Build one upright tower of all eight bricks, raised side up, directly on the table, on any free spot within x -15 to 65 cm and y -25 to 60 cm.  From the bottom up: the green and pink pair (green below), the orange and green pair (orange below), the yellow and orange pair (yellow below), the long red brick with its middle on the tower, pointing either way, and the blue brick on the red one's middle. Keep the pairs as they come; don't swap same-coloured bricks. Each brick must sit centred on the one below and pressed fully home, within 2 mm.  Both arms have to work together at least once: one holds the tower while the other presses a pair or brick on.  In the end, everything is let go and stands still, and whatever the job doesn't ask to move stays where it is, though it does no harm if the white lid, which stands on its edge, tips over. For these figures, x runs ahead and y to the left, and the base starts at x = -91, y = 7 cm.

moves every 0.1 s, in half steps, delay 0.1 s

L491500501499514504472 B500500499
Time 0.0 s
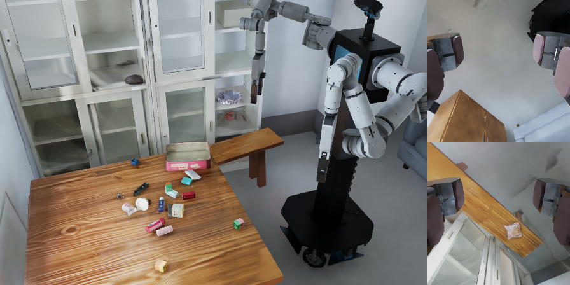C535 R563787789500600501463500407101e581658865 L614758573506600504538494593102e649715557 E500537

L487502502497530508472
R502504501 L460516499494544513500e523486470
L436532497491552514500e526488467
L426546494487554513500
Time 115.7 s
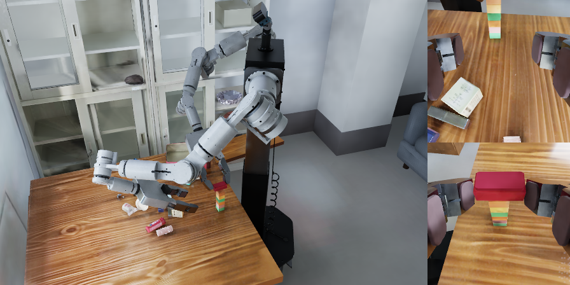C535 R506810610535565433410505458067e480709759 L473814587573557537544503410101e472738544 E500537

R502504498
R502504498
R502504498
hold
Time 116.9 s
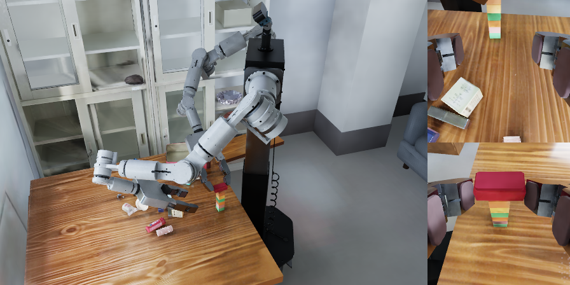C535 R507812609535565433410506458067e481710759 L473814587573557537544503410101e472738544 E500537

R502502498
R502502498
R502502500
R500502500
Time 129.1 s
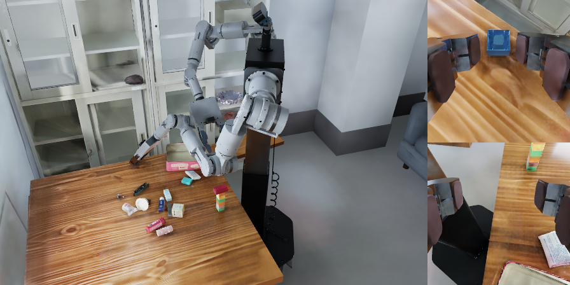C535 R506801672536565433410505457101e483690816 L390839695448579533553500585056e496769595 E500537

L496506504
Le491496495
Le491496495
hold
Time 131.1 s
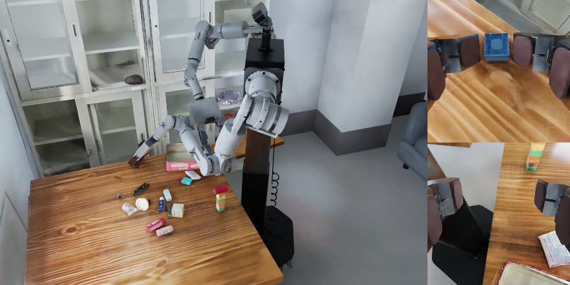C535 R506801672536565433410505457101e483690816 L389839695448579533553500585035e495768595 E500537

hold
hold
hold
hold
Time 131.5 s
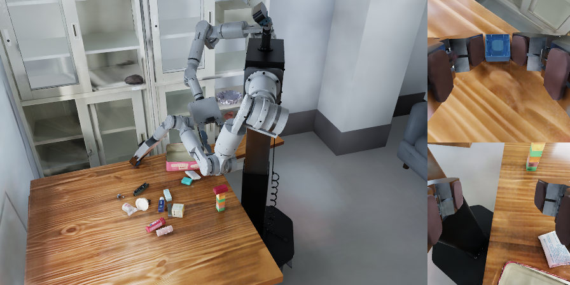C535 R506801672536565433410505457101e483690816 L389839695448579533553500585036e495768595 E500537

hold
hold
L504480485
L509460473
L518456446508490497500
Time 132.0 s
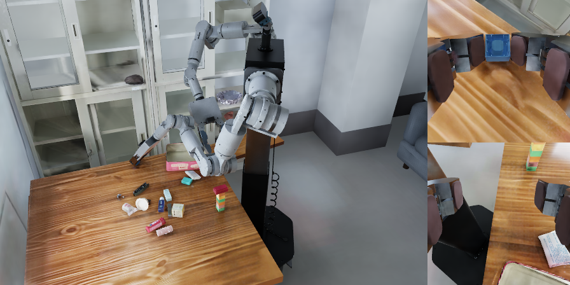C535 R506801672536565433410505457101e484690816 L390835693448579533553500585036e497770592 E500537

L527460420515480492500
L507472410526468485500
L482472414536458480500
L459480410536458478500e516510462
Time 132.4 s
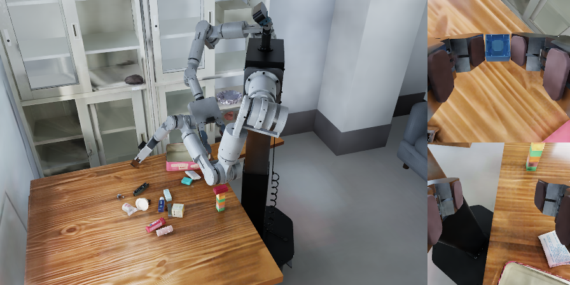C535 R506801672536565433410505457101e484690816 L391828676448578536532479592036e502774583 E500537

L447484412534460480500e504502465
L451486407530462482500
L454488399530464480500
L463490394528466481500
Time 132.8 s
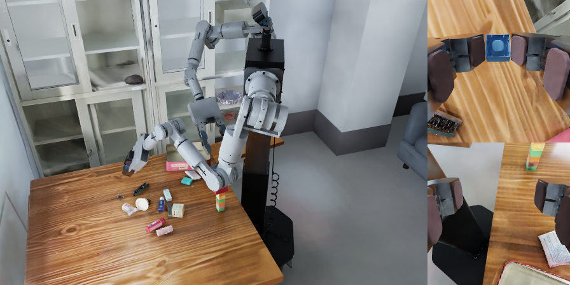C535 R506801672536565433410505457101e484690816 L382826657450576540501454589036e504775576 E500537

L469490389528466483500
L479494388526468483500
L484496385526468481500
L493496388524470481500
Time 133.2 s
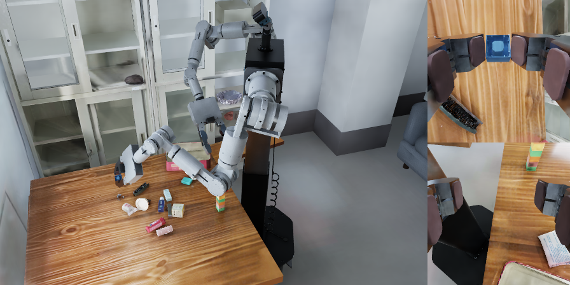C535 R506801672536565433410505457101e484690816 L377824634450575544473439574036e506775569 E500537

L500496383524470483500e516502478
L510496384524470483500e520504482
L519498387524470481500
L527500388524472481500
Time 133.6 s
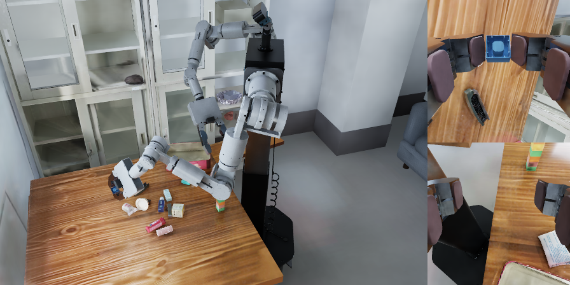C535 R506801672536565433410505457101e484690816 L380823610450573546450432554036e510775563 E500537

L533500389524472481500
L541500390522472481500
L550500393522472481500e519502490
L557502401522472481500e520504496
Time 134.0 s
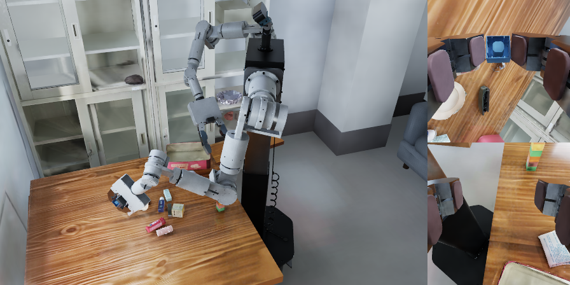C535 R506801672536565433410505457101e484690816 L389824587451572549432433530036e515776557 E500537

L561502406524472479500
L572504411524472479500
L574504413524472479500
L583508420525472477500e520502496
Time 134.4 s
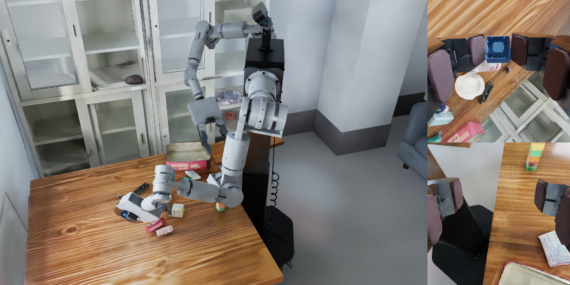C535 R506801672536565433410505457101e484690816 L404824569452570552418442502036e520776555 E500537

L585506423525470477500e516502500
L587506437525470477500
L594508443525470475500
L599514452527470473500
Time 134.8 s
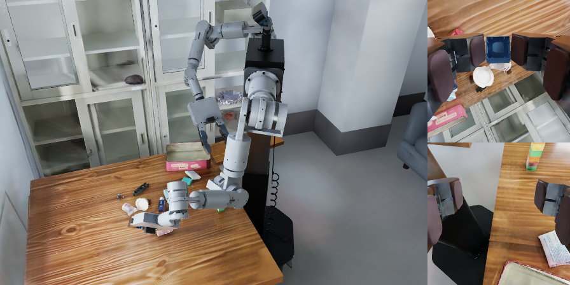C535 R506801672536565433410505457101e484690816 L424825556453568555412461473036e525777554 E500537

L602516458529468472500
L591522449529466470500e510500497
L577526440530466468500e496494482
L549528436521476477500
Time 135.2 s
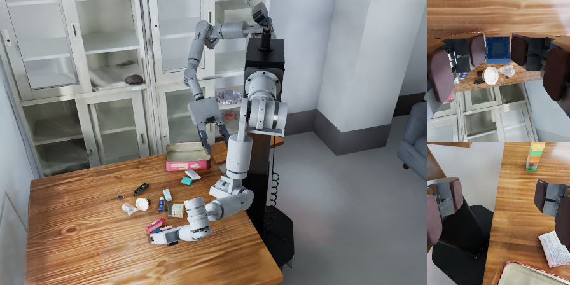C535 R506801671536565433410505457101e483690816 L444830545454566559416490446036e530777550 E500537

L532534426513486486500
L520538447505494493500
L511538471
L504522485
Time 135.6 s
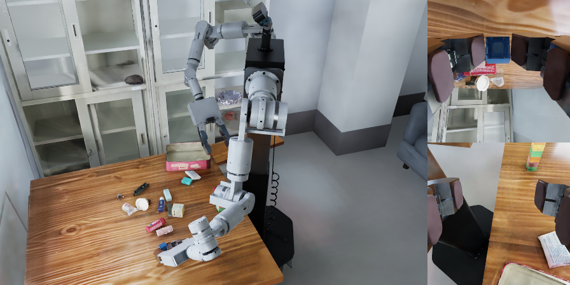C535 R506801671536565433410505457101e483690816 L448838534454565560420498440036e531774543 E500537

L504506496
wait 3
L500502500
L500504500
hold
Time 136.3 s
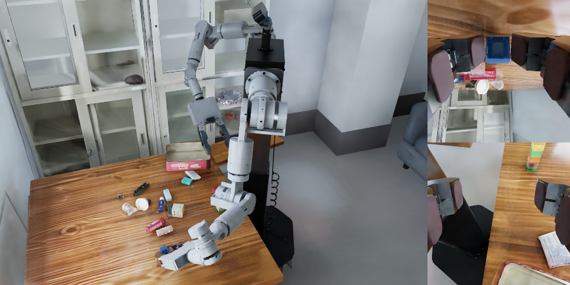C535 R506801671536565433410505457101e483690816 L449839533454566560420498440036e532774542 E500537

L500504500
L500506500
hold
L500504500
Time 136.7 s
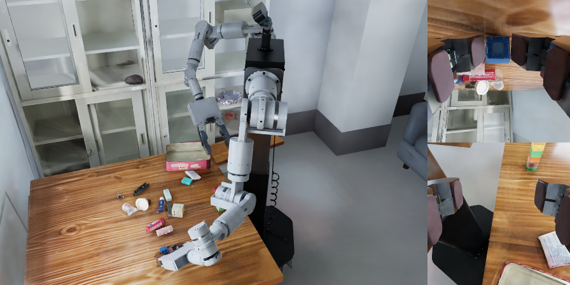C535 R506801671536565433410505457101e483690816 L449840533454566560420498440036e532774542 E500537

L500504500
L500504502
L500504500
L500504500
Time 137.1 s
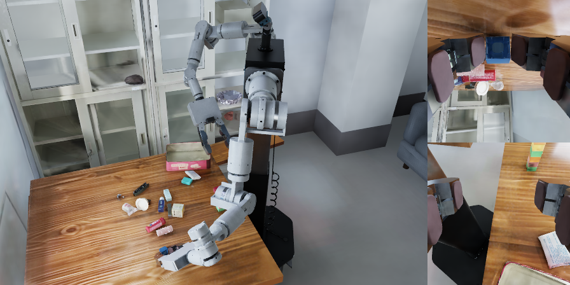C535 R506801671536565433410505457101e483690816 L449840533454565560420498440036e532774542 E500537

L500504500
L500504500
L500500500
L500500500
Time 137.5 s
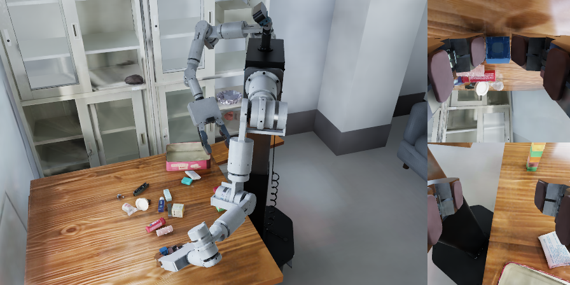C535 R506801671536565433410505457101e483690816 L449840533454565560420498440036e532774542 E500537

L500500500
L502496500
L502496500
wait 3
L502498498500500500540
L504494496500500500540
L509488491500500500515
L510484485
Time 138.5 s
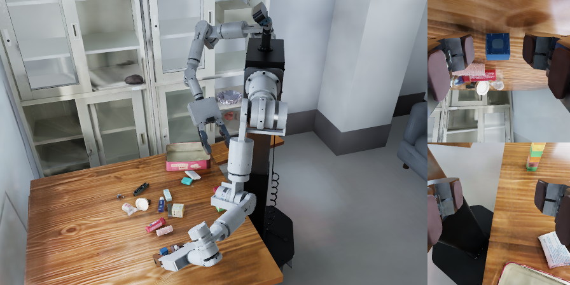C535 R506801671536565433410505457101e483690816 L450839533454566560420498441075e532774541 E500537

L515478476
L519472474
L519472474
L517474476
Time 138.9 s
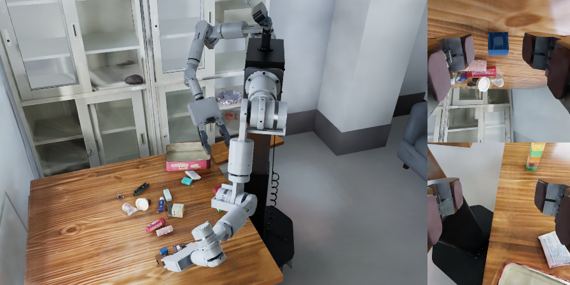C535 R506801671536565433410505457101e483690816 L453834528454566560420498441073e533772538 E500537

L510488485
L502498496
hold
hold
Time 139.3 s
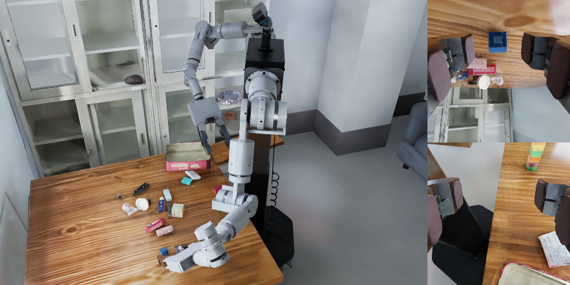C535 R506801671536565433410505457101e483690816 L455832526454566560420498440074e533771536 E500537

hold
hold
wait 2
L502478498494506503500
L504456496489510505500
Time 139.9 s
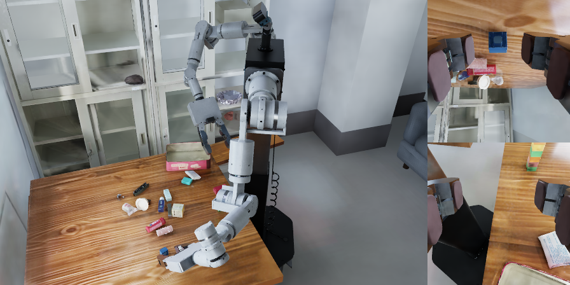C535 R506801671536565433410505457101e483690816 L455831526455566560419497442074e533771535 E500537

L499434494477520511500
L500422496469528514500
L493422491464536516500
L486426485460542519500
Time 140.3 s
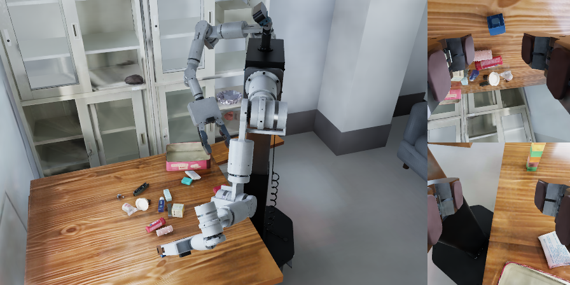C535 R506801671536565433410505457101e483690816 L455816525459574554410479461074e531768532 E500537

L475436477460546519500
L468444469460548517500
L463454472459552513500e460456452
L457460477459554513500e459454456
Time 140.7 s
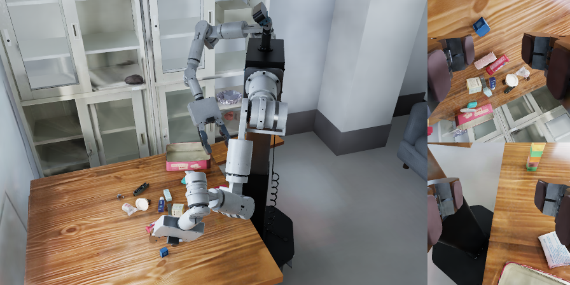C535 R507801671536565433410505457101e483690816 L449804520467584543408462505074e526761522 E500537

L454466487461554512500
L457472493463556508500
L460480503464558506500
L461484509466560504500
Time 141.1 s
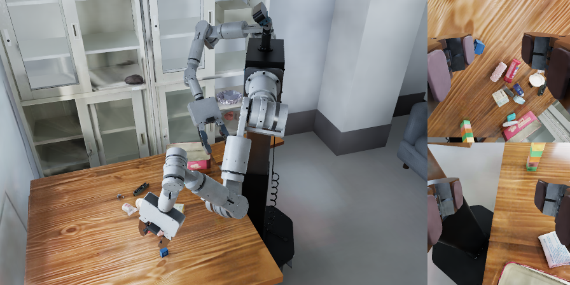C535 R506801671536565433410505457101e483690816 L440798518477592530423463552074e518751514 E500537

L466490518468562502500
L468494522468562500500e452456483
L475500529470562497500e447460492
L478502537473562497500
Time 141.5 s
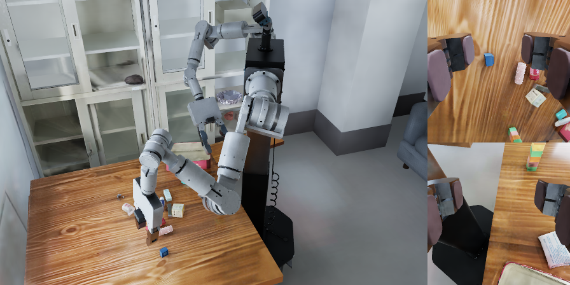C535 R506801671536565433410505457101e483690816 L433797523488598516456480588074e510740509 E500537

L486508536475564493500
L494512537477564491500
L505520540479564488500
L509524539480564486500e447488526
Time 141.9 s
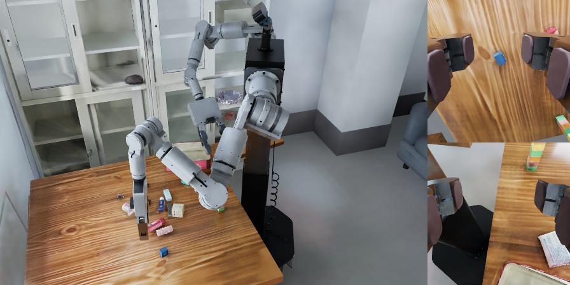C535 R506801671536565433410505457101e483690816 L432800531499600502503498600074e499733509 E500537

L516534538482566484500e449498532
L523540540484566482500
L536550530485564478500
L539558526489562477500
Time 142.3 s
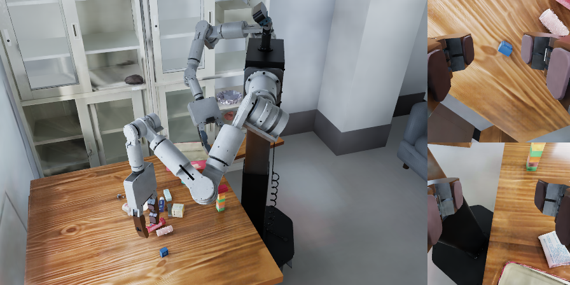C535 R506801672536565433410505457101e483690816 L436809539510599487551506586074e490732515 E500537

L536562518491552479500
L531564508492542481500
L517556504494530487500
L506544501497520490500
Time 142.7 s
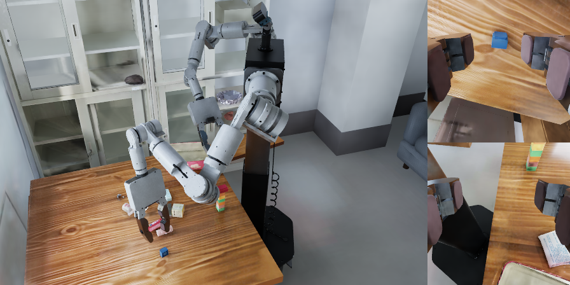C535 R506801672536565433410505457101e484690816 L442821541517596477576502565074e487735519 E500537

L502522500499510494500
L500506500
hold
hold
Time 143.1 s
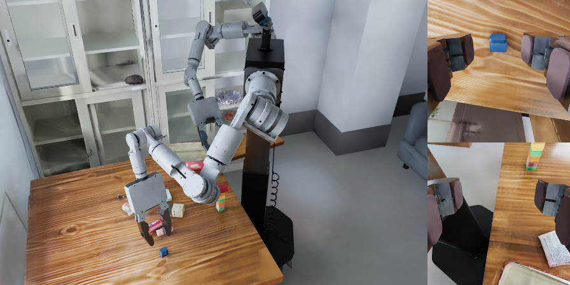C535 R506801672536565433410505457101e484690816 L442824541519595476579500561074e486736521 E500537

hold
L505520495500502500486
L509538491500502500486
L514548486
L514550484
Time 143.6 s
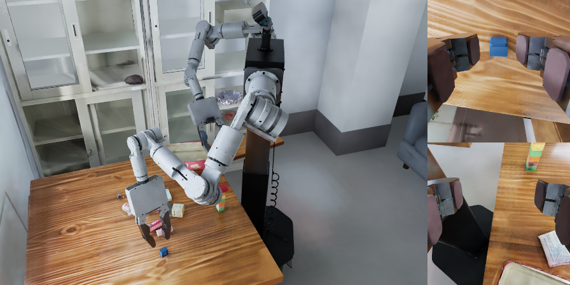C535 R506801672535565433410505457101e484690816 L443831540518595476579501561059e488738520 E500537

L512544486
L511538489
L507526493
L505518495
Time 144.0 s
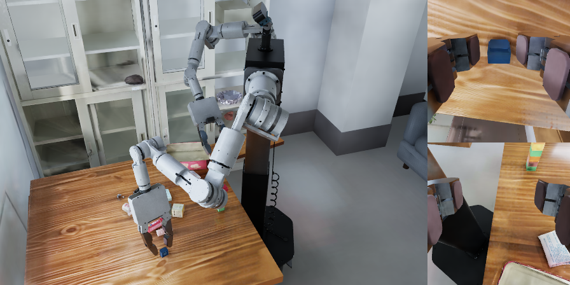C535 R506801672536565433410505457101e484690816 L445839538518595476579500561058e491740519 E500537

L502508498
hold
hold
hold
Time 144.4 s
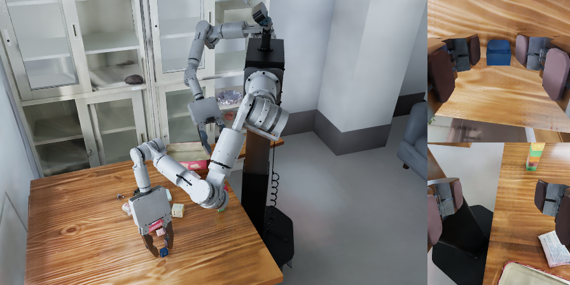C535 R506801672536565433410505457101e484690816 L445840537518595476579500561057e492740518 E500537

hold
hold
hold
hold
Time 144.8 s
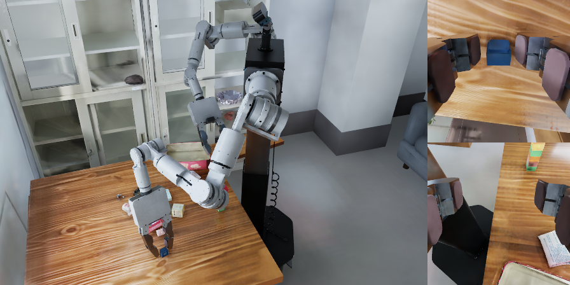C535 R506801672536565433410505457101e484690816 L445840537518595476579500561059e492740518 E500537

hold
hold
hold
hold
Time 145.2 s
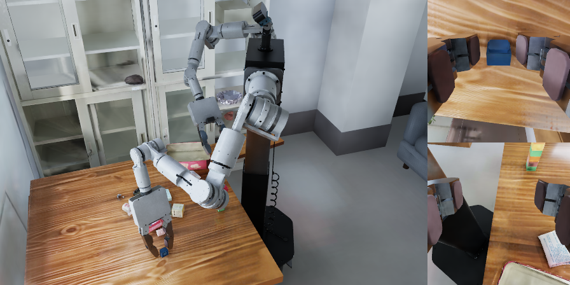C535 R506801672536565433410505457101e484690816 L445840537518595476579500561059e492740518 E500537

hold
hold
L502500498500500500479
L504500498500500500477
